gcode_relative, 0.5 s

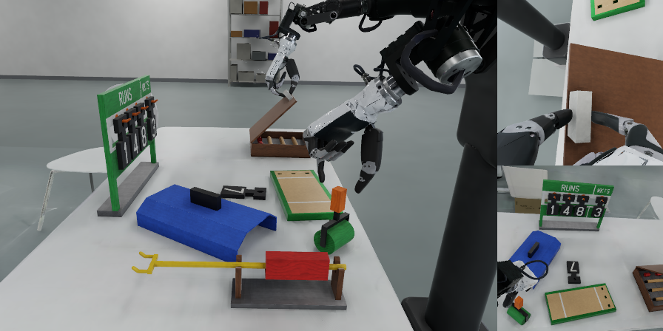R 427 -311 178, -43 40 -81, 90 16 -40, 14, tips -1 109 196, -2 157 203, -11 117 143, -31 122 144, -48 130 145. L 334 229 129, -5 6 -100, 76 -64 -8, 62, tips 26 88 198, 27 175 208, 31 119 145, 49 121 142, 66 128 140. Camera 427 808 370, 10 -93 -36, -99 -11 1

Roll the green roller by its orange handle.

T1 G91 G1 X0.0 Y0.0 Z0.0 A0.0 B0.0 C0.0 S6.7
T2 G91 G1 X-0.2 Y-0.4 Z-22.4 A0.0 B0.1 C0.3 S20.9
T2 M100 (thumb) 0.5 14.6 -0.5
T2 M100 (index) 0.6 -15.0 -2.1
